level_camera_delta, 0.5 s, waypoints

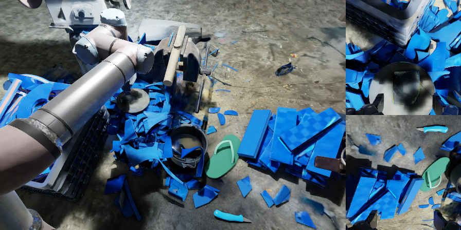R 402 450 154, 9 89 45, -98 -1 21, 88. L -203 624 564, -5 100 -5, -29 3 96, 77. Camera 857, 0 83 56, 100 -1 0

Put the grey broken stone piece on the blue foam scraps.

L496567497501494501501
